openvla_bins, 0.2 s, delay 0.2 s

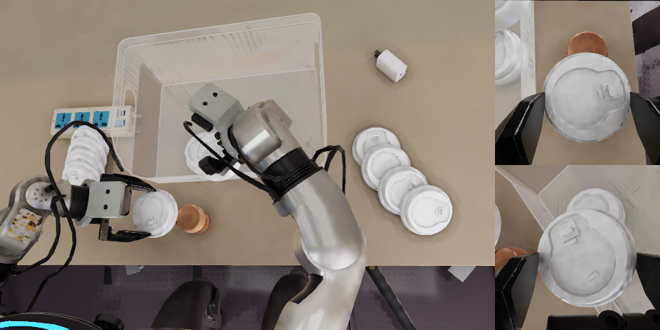R -44 -23 660, -41 17 89, 61 -67 41, 76. L -166 77 662, 76 20 62, -5 97 -24, 69. Camera 705, -22 -26 -94

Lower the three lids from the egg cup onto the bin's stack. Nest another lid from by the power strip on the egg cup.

129 128 129 128 129 128 221 128 128 128 128 128 128 204
